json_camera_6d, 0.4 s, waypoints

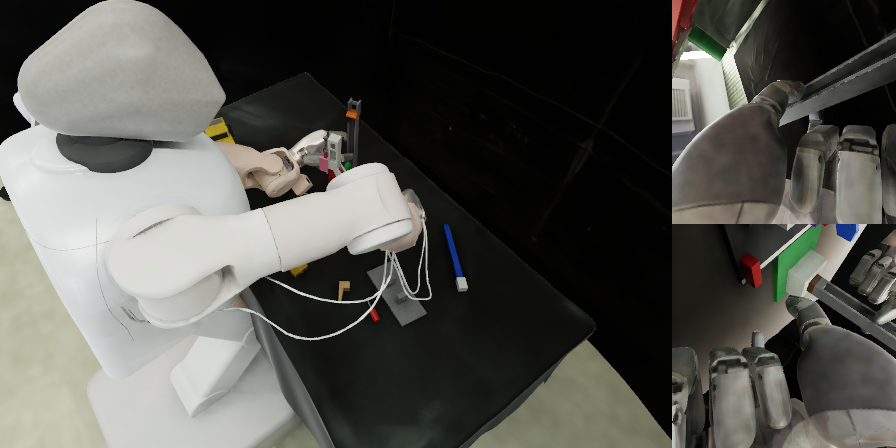R 128 -57 1187, -44 -3 90, -89 13 -43, 47, tips -51 -69 201, -47 -125 200, -22 -78 97, -3 -80 91, 16 -85 80. L 43 -183 1150, 95 24 -19, 31 -74 60, 13, tips -40 85 192, -40 107 193, -25 78 97, -3 80 93, 15 86 83. Camera 950, -1 -61 -79
{"right": {"position": [0.128, -0.057, 1.187], "rotation": [0.105, 0.991, 0.083, -0.893, 0.130, -0.431], "gripper": 0.047, "thumb": [-0.051, -0.069, 0.201], "index": [-0.047, -0.125, 0.200], "middle": [-0.022, -0.078, 0.097], "ring": [-0.003, -0.080, 0.091], "little": [0.016, -0.085, 0.080]}, "left": {"position": [0.043, -0.183, 1.150], "rotation": [-0.002, 0.626, 0.780, 0.308, -0.742, 0.596], "gripper": 0.013, "thumb": [-0.040, 0.085, 0.192], "index": [-0.040, 0.107, 0.193], "middle": [-0.025, 0.078, 0.097], "ring": [-0.003, 0.080, 0.093], "little": [0.015, 0.086, 0.083]}}

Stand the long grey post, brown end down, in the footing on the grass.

{"right": {"position": [0.128, -0.057, 1.187], "rotation": [0.106, 0.991, 0.083, -0.893, 0.131, -0.431], "gripper": 0.050, "thumb": [-0.051, -0.069, 0.201], "index": [-0.047, -0.125, 0.200], "middle": [-0.022, -0.078, 0.097], "ring": [-0.003, -0.080, 0.091], "little": [0.016, -0.085, 0.080]}, "left": {"position": [0.043, -0.179, 1.155], "rotation": [-0.003, 0.627, 0.779, 0.310, -0.740, 0.597], "gripper": 0.006, "thumb": [-0.040, 0.085, 0.192], "index": [-0.040, 0.108, 0.193], "middle": [-0.025, 0.078, 0.097], "ring": [-0.003, 0.080, 0.093], "little": [0.015, 0.086, 0.083]}}
